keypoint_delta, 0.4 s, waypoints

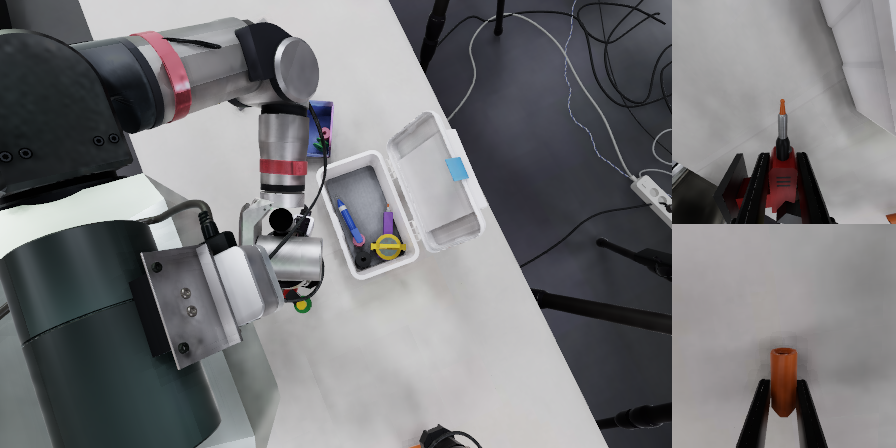R 200 886 -339, -19 98 -5, -28 0 96, 24. L -86 830 29, -1 100 -4, 98 0 -21, 26. Camera 918, 0 99 15, 100 0 0

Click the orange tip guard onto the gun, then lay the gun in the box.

R501487500493500522507500477 L500500500475500505525500494
